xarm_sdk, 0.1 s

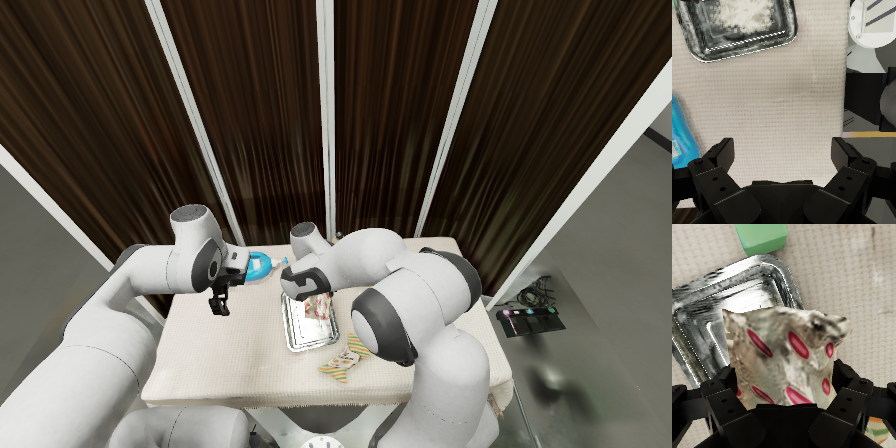R 458 9 115, -1 -10 -99, -13 -99 10, 77. L 330 247 300, -1 -1 -100, -100 -1 1, 85. Camera -116 -49 1058, 70 0 -72, 0 -100 0
right.set_servo_cartesian([458.4, 9.3, 115.0, 174.3, 0.1, -7.2])
right.set_gripper_position(769)
left.set_servo_cartesian([330.3, 246.6, 299.9, 179.2, -0.4, -89.2])
left.set_gripper_position(849)

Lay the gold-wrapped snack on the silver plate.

right.set_servo_cartesian([455.3, -0.5, 115.1, 174.4, 0.2, -8.5])
right.set_gripper_position(770)
